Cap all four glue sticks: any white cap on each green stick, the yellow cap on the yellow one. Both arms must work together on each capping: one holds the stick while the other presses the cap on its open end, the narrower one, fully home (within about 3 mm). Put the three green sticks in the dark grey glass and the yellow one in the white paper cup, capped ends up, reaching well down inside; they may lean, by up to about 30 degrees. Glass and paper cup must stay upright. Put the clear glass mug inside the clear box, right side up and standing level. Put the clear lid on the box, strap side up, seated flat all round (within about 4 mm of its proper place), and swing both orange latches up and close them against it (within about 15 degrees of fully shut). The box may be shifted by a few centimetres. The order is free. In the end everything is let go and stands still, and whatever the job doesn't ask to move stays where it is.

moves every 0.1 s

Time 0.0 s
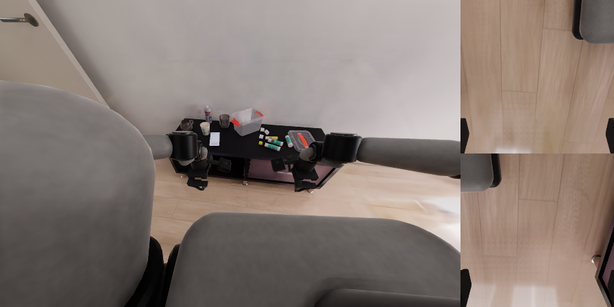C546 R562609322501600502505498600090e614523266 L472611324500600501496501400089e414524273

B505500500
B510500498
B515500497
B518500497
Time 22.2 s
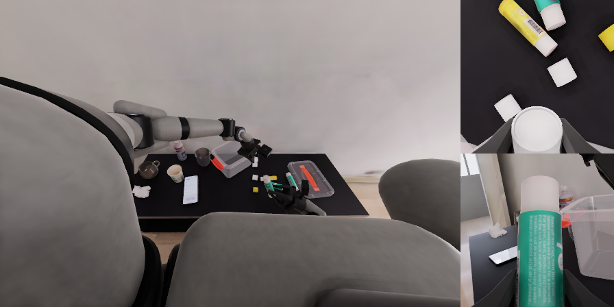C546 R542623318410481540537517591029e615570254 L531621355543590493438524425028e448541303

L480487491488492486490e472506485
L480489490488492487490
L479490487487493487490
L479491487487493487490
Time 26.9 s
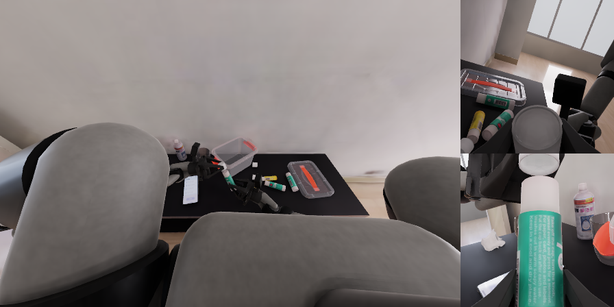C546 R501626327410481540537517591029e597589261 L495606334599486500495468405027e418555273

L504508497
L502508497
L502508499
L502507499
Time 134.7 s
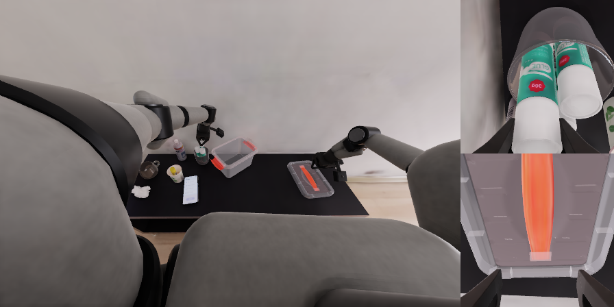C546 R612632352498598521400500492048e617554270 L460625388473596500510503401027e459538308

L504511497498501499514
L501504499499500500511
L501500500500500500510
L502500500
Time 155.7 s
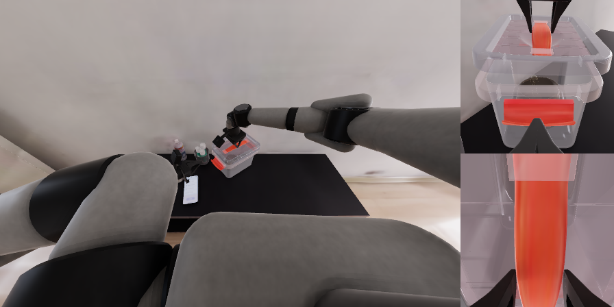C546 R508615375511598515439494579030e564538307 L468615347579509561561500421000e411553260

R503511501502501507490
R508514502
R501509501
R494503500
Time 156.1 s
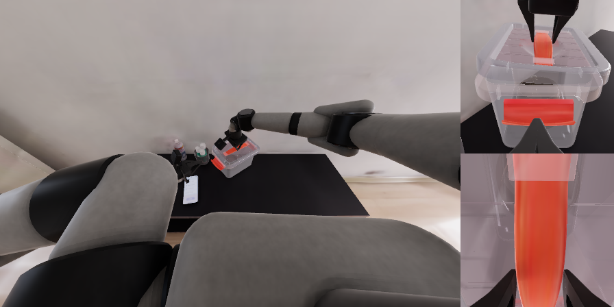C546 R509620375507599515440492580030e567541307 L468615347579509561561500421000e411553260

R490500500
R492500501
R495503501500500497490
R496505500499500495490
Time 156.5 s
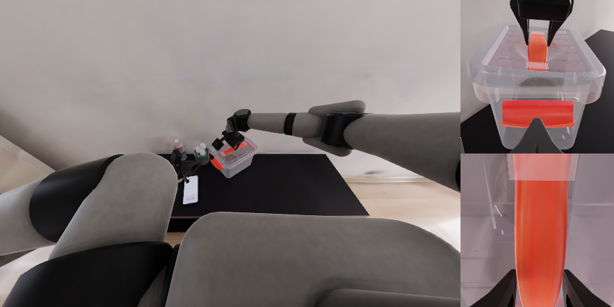C546 R506620375509598515440493580030e564541307 L468615347579509561561500421000e411553260

R496505500499500495490
R498505500500500496490
R499505499500500496490
R500506499499500496490
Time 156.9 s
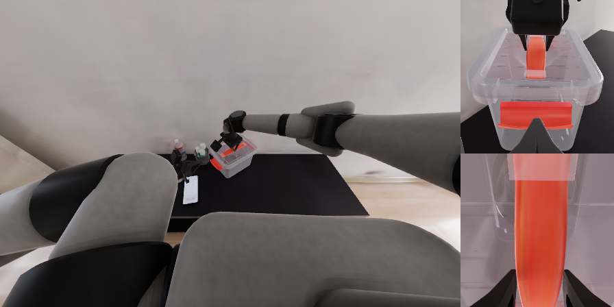C546 R506622375515598514440497580030e559542308 L468615347579509561561500421000e411553260

R500505500499500496490
R500503500
R501502500
R501502499
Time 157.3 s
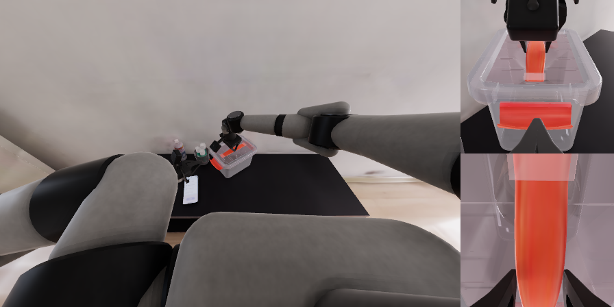C546 R505623375517598513440499580030e557542308 L468615347579509561561500421000e411553260

R501502499
R501502499
R501502500
R501502500
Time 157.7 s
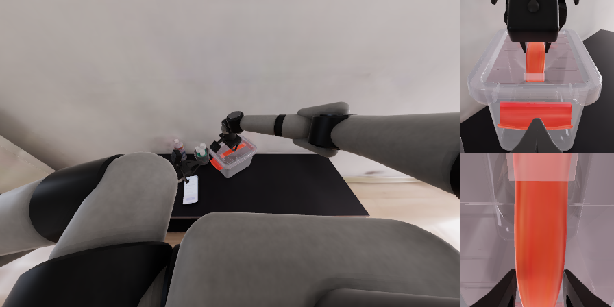C546 R505623375517598514440499580030e557542308 L468615347579509561561500421000e411553260

hold
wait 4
R501501499500500500514 L500514501496501505500
R501501499500500500513 L501528502492501511500
R501501499500500500512 L502535504490501513500
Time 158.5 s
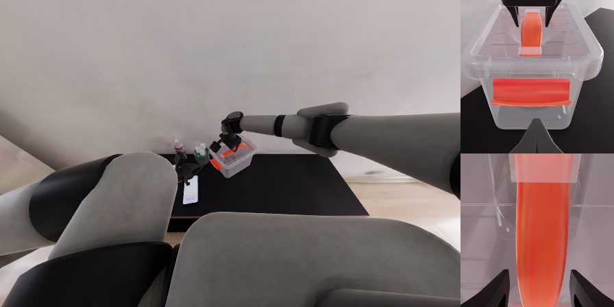C546 R505623375517598514440500580040e557543308 L469623347579521558560499420000e411554260

L501531508491500513500
L506531511494499509500
L512530514497499505500
R502501501 L514524513
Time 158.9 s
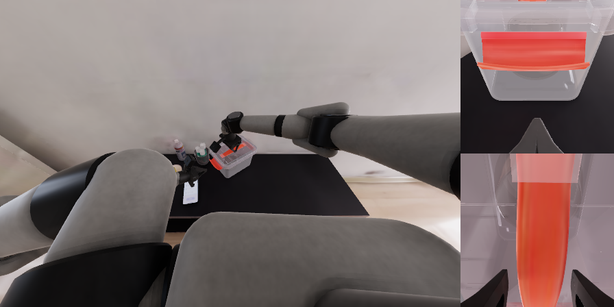C546 R505623375517598514440499580041e558542308 L472635350576534556559499420000e413560262

R505486501499502503500 L508511508
R506471501499504506500 L502503502
R508467505500505506500 L499502500
R511469510501509510496 L498502500
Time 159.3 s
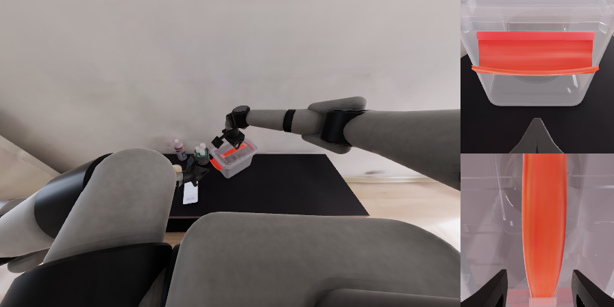C546 R508616375511599512443496582041e564539307 L474637351576533556560499420000e415563263

R514477507499511514500 L498502500
R520480510500513516494 L497502500
R521482510500513517500 L498501500
R520482509499512517495
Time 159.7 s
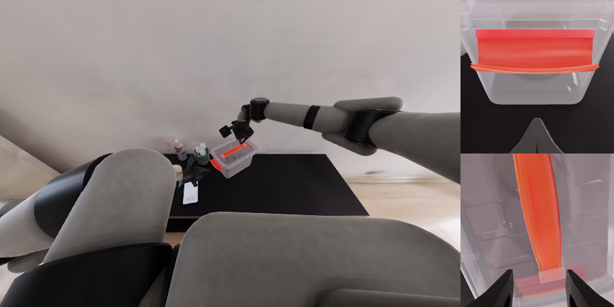C546 R514609377490599511458486590033e577539304 L474637351576533556560499420000e415563263

R519482509499512516500
R519484509500513516495
R518486508499512517500
R519489508499512517500
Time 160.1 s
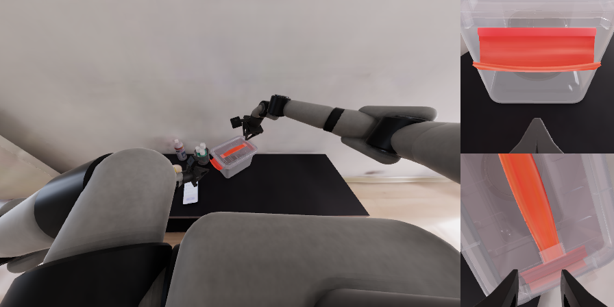C546 R521605379470594513477479595027e588541300 L474637351576534556560499420000e415563263

R519491509500512516500
R517496507499511516494
R517498508499511517494
R518501508500511517494
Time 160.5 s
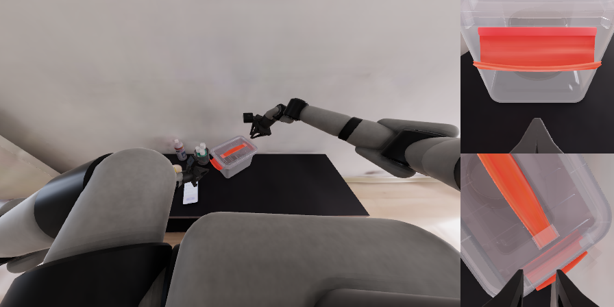C546 R528605380454587518495477597021e596546295 L473637351575534556560500420000e415563263

R518504507500511517500
R517508507499511517495
R518510508499511517500
R518514508500511517495
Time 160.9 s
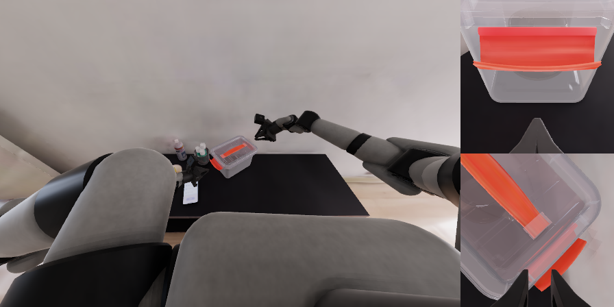C546 R535609382436572527517479596014e602555288 L473637351575534556560500420000e415563263

R520517509500512516500
R520522508499512516500
R519521508499511517500
R519522509499511517500
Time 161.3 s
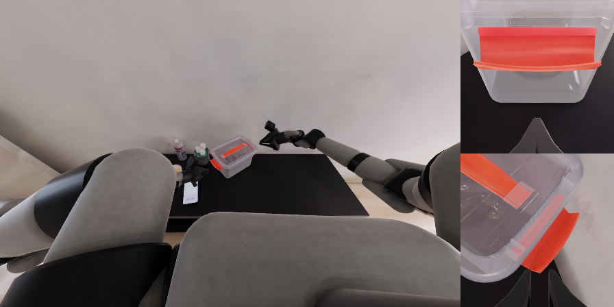C546 R543620384427557537536486592011e603565283 L473637351575534556560500420000e415563263

R518522509499512517500
R514521509500511518495
R511518509500510516495
R507511507500507511500
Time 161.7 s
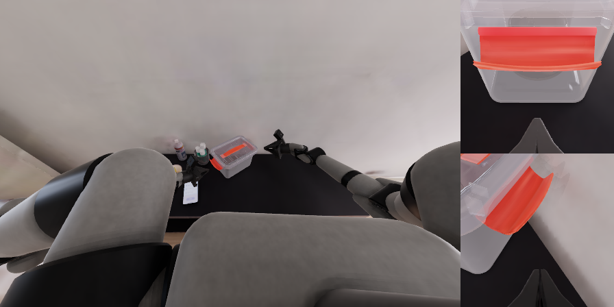C546 R551631386423543548551497586001e600575280 L473637351575534556560500420000e415563263

R497506505501503507500
R493504506502502505500
R492502506502501504500
R494503506501501503500
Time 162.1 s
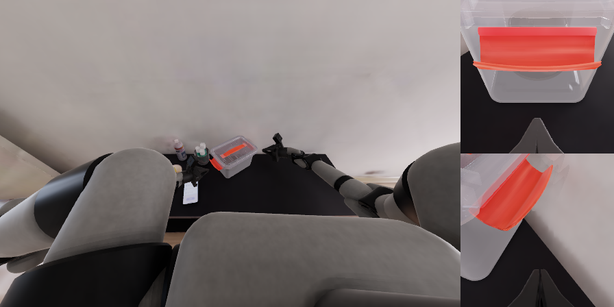C546 R548635386422538550554499584001e596579280 L473637351575534556560500420000e415563263

R496503504501501503500
R496500505502501503500
R497498505
R497498505
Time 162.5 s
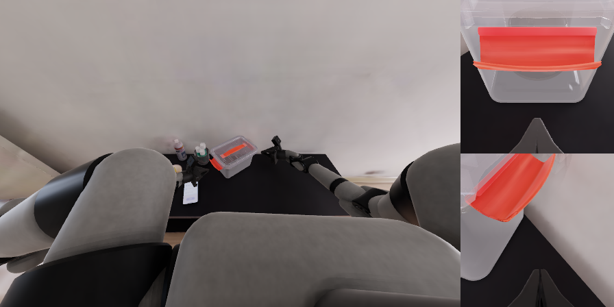C546 R547638386422536551555500584001e594582281 L473637351575534556560500420000e415563263

R497497506501500502500
R498497506
R498497505
R498495505
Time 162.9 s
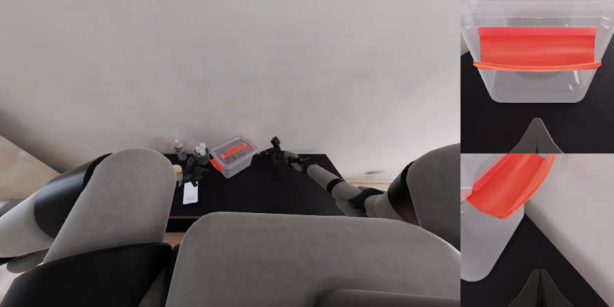C546 R547640386422536551555501583001e592582281 L473637351575534556560500420000e415563263

R499494505
R500493505
R500493505
R500493505
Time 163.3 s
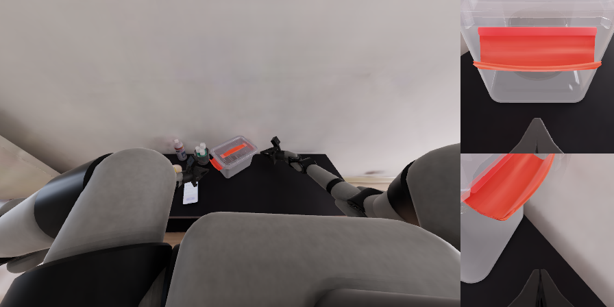C546 R547640387422535551555501583001e592583281 L473637351575534556560500420000e415563263

R500495503
R500496502
R500497502
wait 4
R489504499 L509504507
R478507499 L517508514
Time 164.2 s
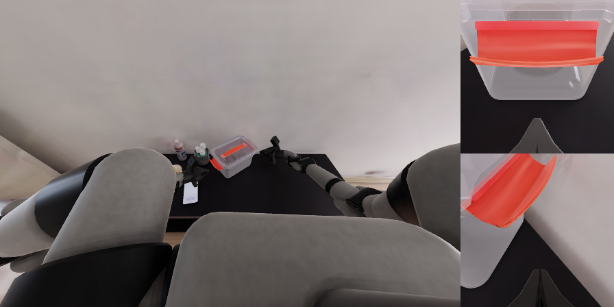C546 R544639387421534551555500584001e591583282 L475639352575535556560499420000e416565264

R471509500 L524508519
R470512498 L525505521
R481504497 L515497514
R493495498 L507489506
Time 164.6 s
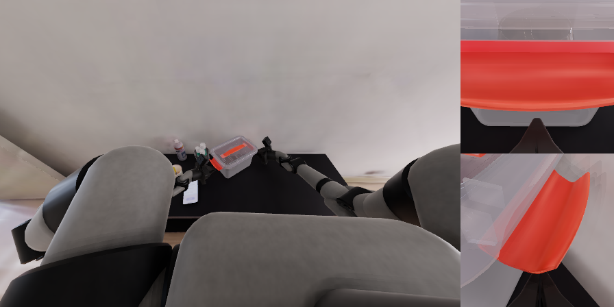C546 R535640387421534551554500584001e587584283 L482641357575535556560499420000e419570266

R504492501 L498486502
R508491503 L497484500
R507489504 L497487498
R506487504 L497486499
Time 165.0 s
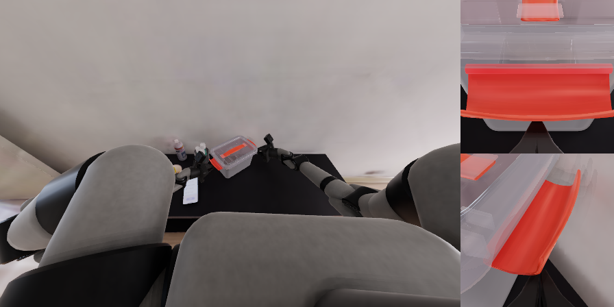C546 R537637388421534551555500584001e589583283 L481637357575535556560500420000e417567266

R504488502499500500496 L498484500
R503488500 L499483501
R501489498 L500484502
R500489497 L501484502
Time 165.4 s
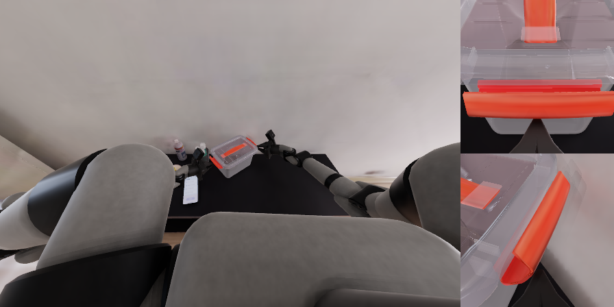C546 R538630389421534551554501584000e593581282 L480631357575535556560500420000e415562266

R498490497 L503487503
R496489497 L504489504
R496492495 L506490505
R497496494 L507488506
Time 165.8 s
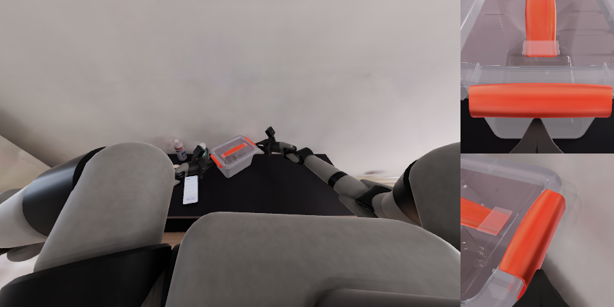C546 R537625388421534551555500584000e595579281 L480628358575536556560500420000e415560266

R498500495 L506490504
R497502496 L504493503
R504502498 L497495497
R512501500 L490496492
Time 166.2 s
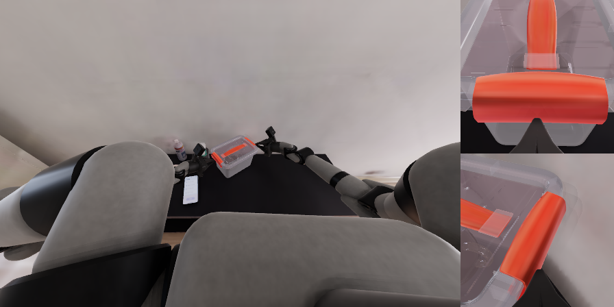C546 R537625388421534551554501584000e596579281 L480626358575535557560501420000e414558266

R520496502 L485494487
R523492503 L486493486
R523491505 L490494487
R517493503 L492495489
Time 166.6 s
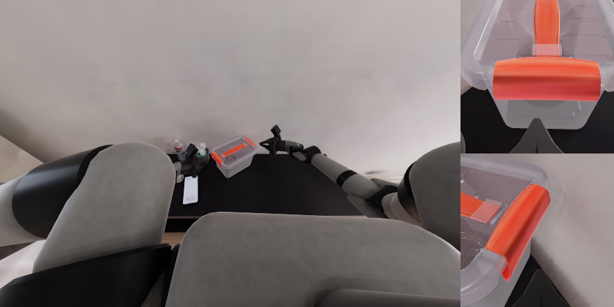C546 R543623388421535551554501584000e599577280 L474623354574535558561502421000e412552264

R513493502 L494496490
R512494502 L496497491
R511494503 L498497493
R509494502 L499497494
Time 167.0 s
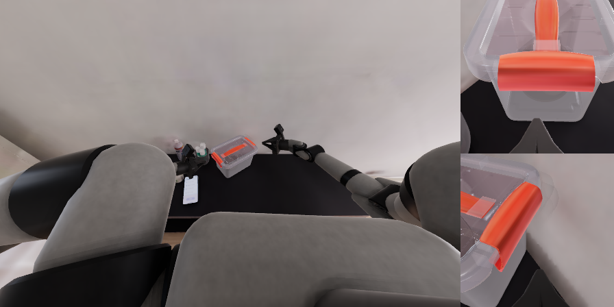C546 R546622388421535550554502584000e600575280 L471621352574535558561502421000e411549263

R509495502 L499497494
R509495502 L499497494
R508495502 L500497494
R508495502 L500497494
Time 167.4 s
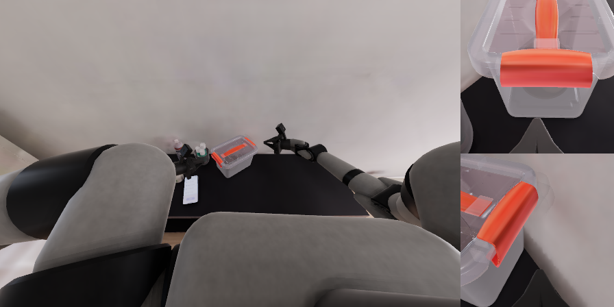C546 R548621388421535550554502584000e601575279 L469620351574535558561501421000e411547262

R506496501501501500540 L501498496499501499540
R505497501501501500540 L502499497499501499540
R504497501501501500540 L504499498499501499540
R504498502501501500540 L503500498500501499540
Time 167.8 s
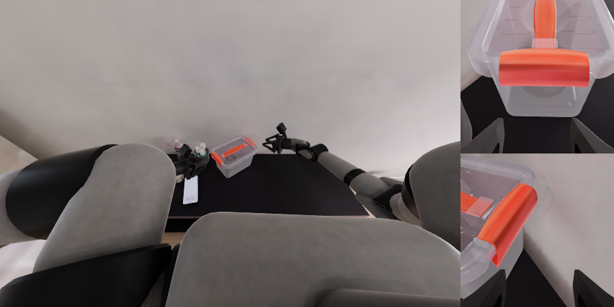C546 R549620388421535550554501584051e601574279 L469620350574535558561501421050e410546262

R504498502500501500527 L503500498500501499528
R503498502500501500512 L502500498500501499514
R503499501 L502500499
R503500501
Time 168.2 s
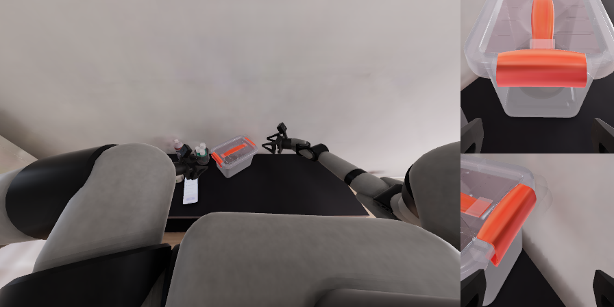C546 R549620388421535551555501584070e602574279 L470620350574535557560501420070e410546262

R502500501
hold
hold
hold
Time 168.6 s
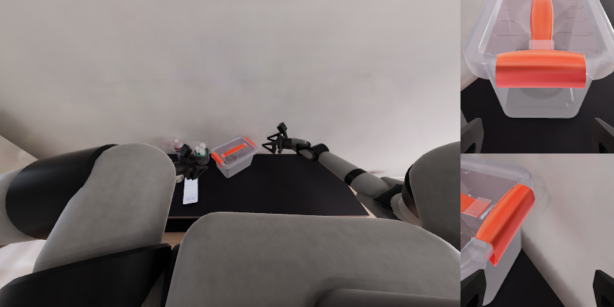C546 R550620388421535551555501584070e602574279 L470620350575535557560501420070e410546262

hold
hold
hold
hold
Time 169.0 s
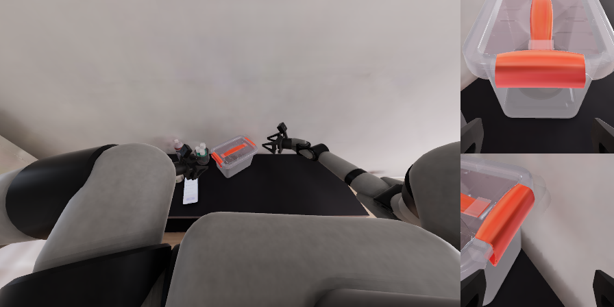C546 R550620388421535551555501584070e602574279 L470620350575535557560501420070e410546262

hold
hold
hold
hold
